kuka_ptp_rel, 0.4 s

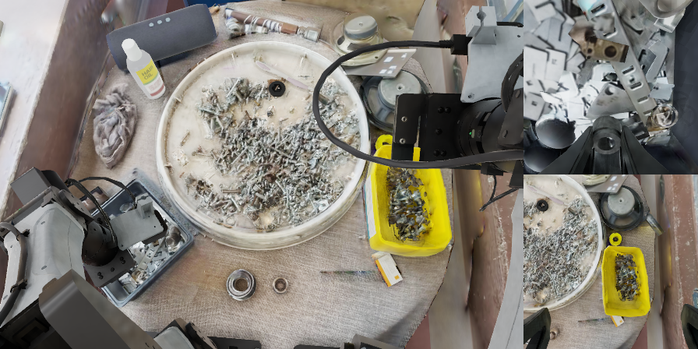R joints -13 76 97 -84 -6 -12, 271 -170 317, 47 0 -88, 1 -100 1, 98. L joints 45 84 42 -49 0 96, 148 277 31, -1 0 -100, -76 -64 1, 22. Camera 58 1 718, 35 6 -93, 8 -100 -4

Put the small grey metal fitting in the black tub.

L: PTP_REL {A1 0.00, A2 -0.11, A3 0.20, A4 -0.17, A5 0.07, A6 -0.01}
L: GRIP(13.2)
